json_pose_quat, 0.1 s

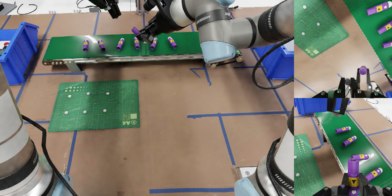R 518 11 195, 43 62 -66, 88 -43 18, 18. L 515 87 276, -27 -38 -88, 82 -57 0, 10. Camera -131 18 631, 65 -2 -76, -5 -100 -1
{"right": {"position": [0.518, 0.011, 0.195], "rotation": [0.144, -0.751, -0.514, -0.388], "gripper": 0.018}, "left": {"position": [0.515, 0.087, 0.276], "rotation": [0.111, 0.859, 0.452, -0.213], "gripper": 0.010}}

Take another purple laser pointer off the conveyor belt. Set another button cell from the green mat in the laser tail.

{"right": {"position": [0.494, 0.037, 0.201], "rotation": [0.230, -0.766, -0.403, -0.444], "gripper": 0.000}, "left": {"position": [0.516, 0.070, 0.268], "rotation": [0.121, 0.854, 0.449, -0.231], "gripper": 0.000}}
